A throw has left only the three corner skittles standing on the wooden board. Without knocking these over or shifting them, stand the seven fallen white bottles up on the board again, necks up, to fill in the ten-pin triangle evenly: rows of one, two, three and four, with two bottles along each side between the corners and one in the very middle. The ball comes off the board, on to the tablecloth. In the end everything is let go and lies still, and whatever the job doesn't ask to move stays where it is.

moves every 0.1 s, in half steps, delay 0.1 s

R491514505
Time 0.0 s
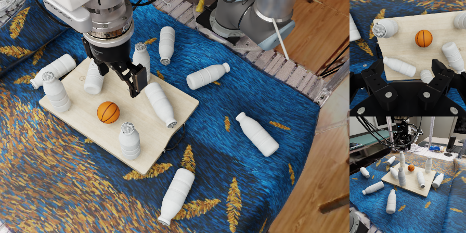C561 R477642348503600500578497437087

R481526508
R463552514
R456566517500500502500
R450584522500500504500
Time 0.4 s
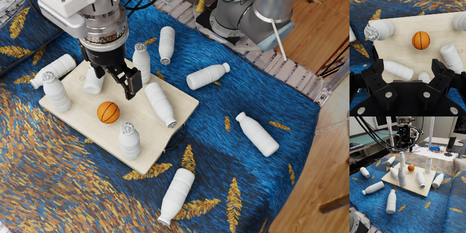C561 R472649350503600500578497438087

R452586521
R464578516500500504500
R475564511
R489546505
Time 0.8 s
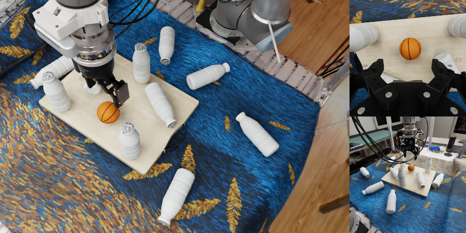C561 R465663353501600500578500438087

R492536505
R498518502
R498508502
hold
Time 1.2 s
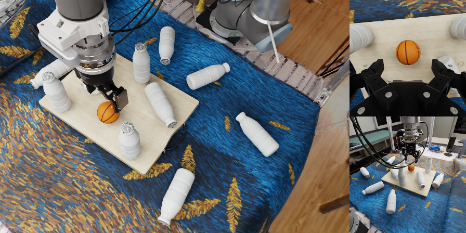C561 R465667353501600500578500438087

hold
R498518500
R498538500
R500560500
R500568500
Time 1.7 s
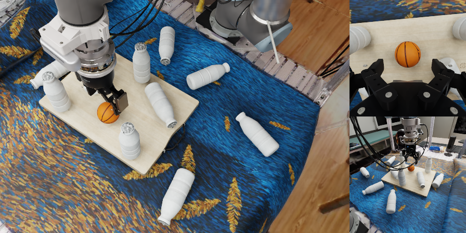C561 R464673353500600500578500438087

R500560500
R500548500
R500530500
R500524502
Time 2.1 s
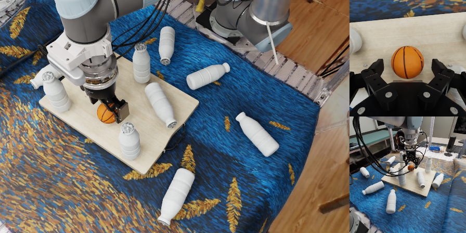C561 R464682353501600500578500438087

R500512500500500502460
R500506500500500500460
R500500500500500500460
R502498500500500500460
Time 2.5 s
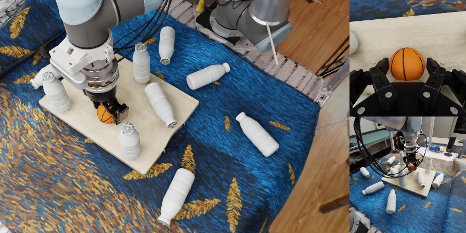C561 R464684353500600500578500438061

R500500500500500500460
R500500500500500500460
R500500500500500500460
hold
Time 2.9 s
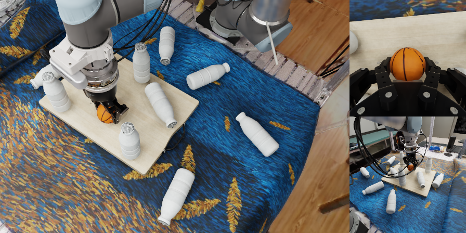C561 R464684353500600500578500438061

hold
R500478498
R500456498
R488434479
R473428461498502498490
R450448415
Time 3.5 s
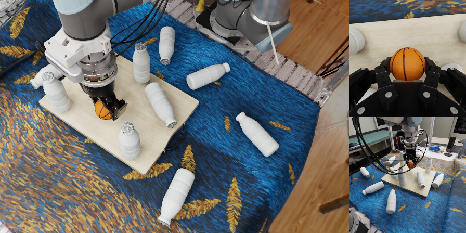C561 R462674350500600500578500438061

R439472384498502496490
R444514355
R455536350
R474562376502498502490
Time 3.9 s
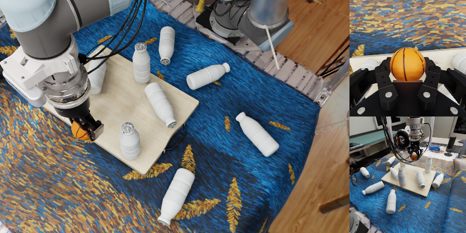C561 R453673327502600499577498437061

R479570406
R491568455
R493558475
R500540496
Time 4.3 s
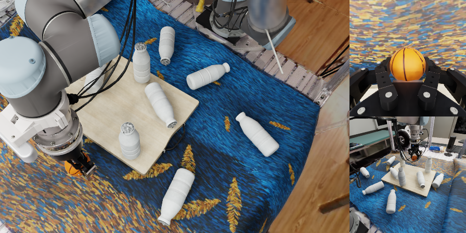C561 R450685315501600500578499437061

R502532498
R502516500
R500508500
hold
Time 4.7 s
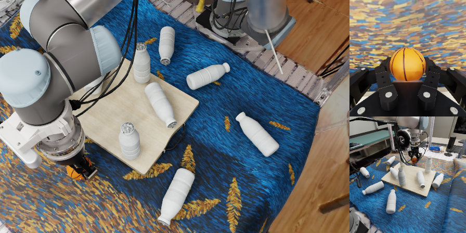C561 R450688315501600500578499437061

hold
hold
R500502500500500502515
R500500500500500502515
R500500500500500502515
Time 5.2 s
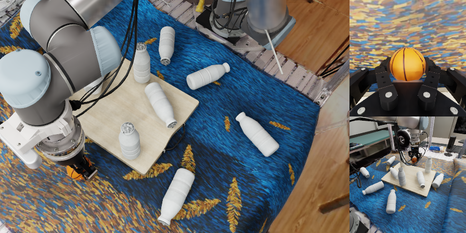C561 R450689315500600500578500437063

R500498500500500500512
hold
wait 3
R500478498
R500458498
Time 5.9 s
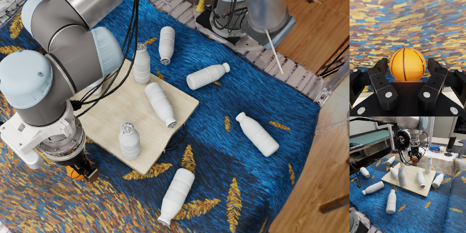C561 R450688315500600500578500437076

R502420502
R506402503500502500500
R522374520496508504500
R538364534495514509500
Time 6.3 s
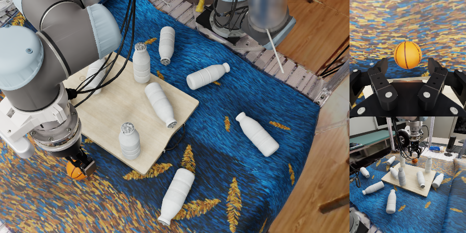C561 R451672316500600500577500436076

R565364555493520513487
R578374566494522515487
R600404581494522517487
R608420589492520519500
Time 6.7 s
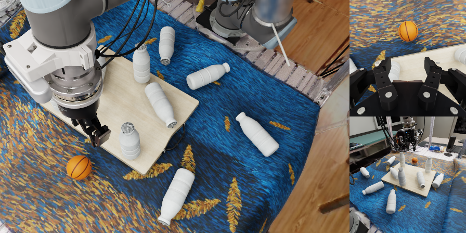C561 R464649327490599496568504427063

R622460597494520519500
R626478599494520521500
R628508600494518521500
R628520600494514521500
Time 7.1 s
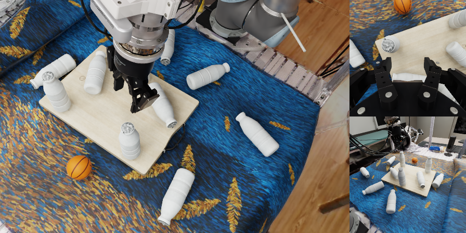C561 R487644345478597495558509419063

R626536601494512519500
R626542599496512519500
R622548599496510519500
R622552599496508519500
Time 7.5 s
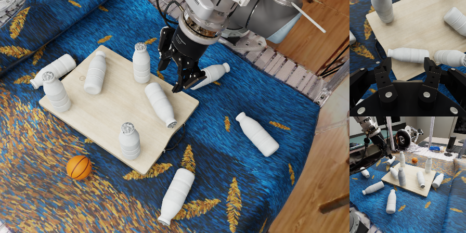C561 R509651363466594494550513415063

R618556600494506519500
R618558600494506517500
R607560597496504517500
R599560592498502514500
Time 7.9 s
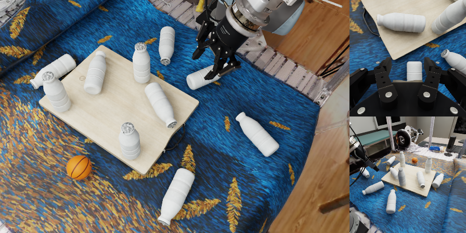C561 R531661381456589492546515412063

R572556572499500512500
R553550557499498508500
R526542535
R513536523
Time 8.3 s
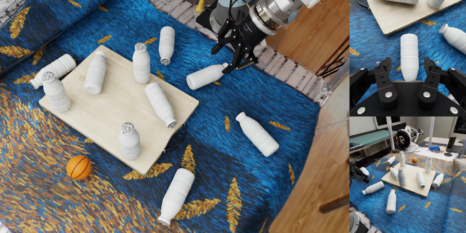C561 R542671392451587491546517413063

R503520510
R500510504
hold
hold
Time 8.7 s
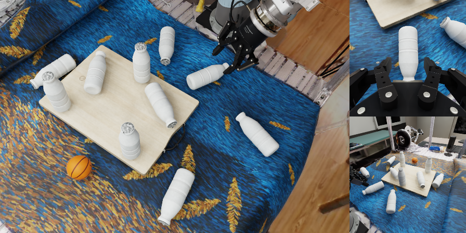C561 R542673393451587491545517413063

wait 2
R494518501
R490536501
R482556502
R482564502
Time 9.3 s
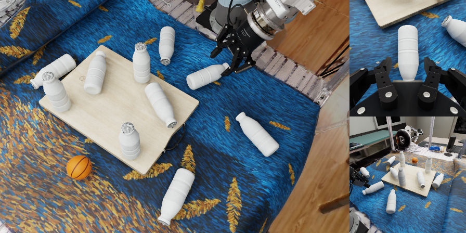C561 R540678393450586491545517413063

R484558504
R488546503
R492528501
R494522501
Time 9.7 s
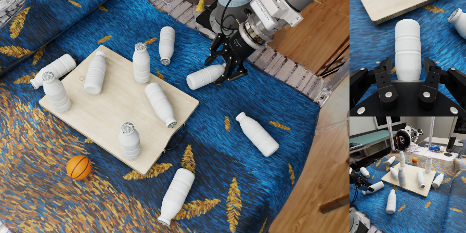C561 R538687394450586491545517413063

R498512500500500502460
R498508500500500502460
R500502500500500500460
R500502500500500500460
